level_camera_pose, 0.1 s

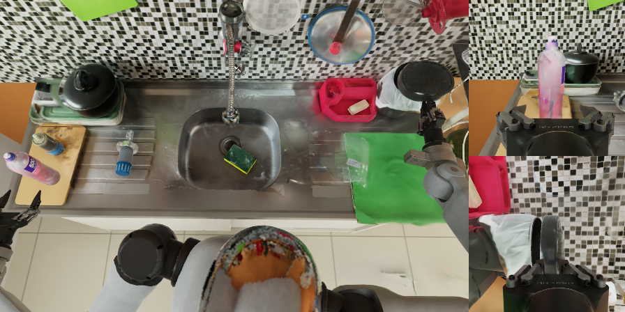R 619 816 499, 15 13 98, 2 -99 13, 23. L -659 895 220, 1 26 97, 100 0 -1, 93. Camera 1139, 0 94 35, 100 0 0
R655704375515513598502401513023 L335724305501526597600500499093

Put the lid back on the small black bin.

R654705382519514597502401514000
